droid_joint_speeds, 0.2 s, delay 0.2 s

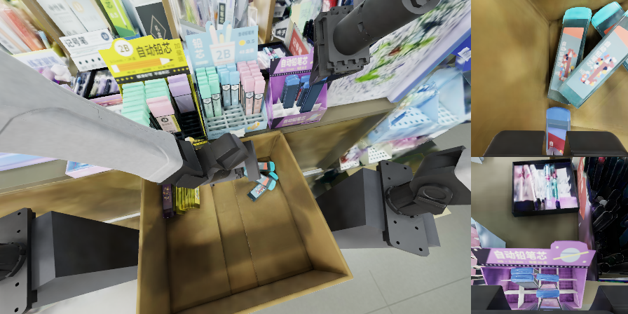R joints -29 73 57 -41 20 28, 259 -257 267, 61 3 -79, 5 -100 0, 27. L joints -5 133 71 1 -17 21, 189 -9 30, 42 -36 -83, -91 -9 -41, 0. Camera -42 -28 519, 48 -7 -88, -14 -99 0

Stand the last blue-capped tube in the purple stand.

[0.00, 0.00, 0.00, 0.00, 0.00, 0.00, 0.77, -0.02, 0.11, -0.03, 0.16, -0.11, 0.08, 1.00]
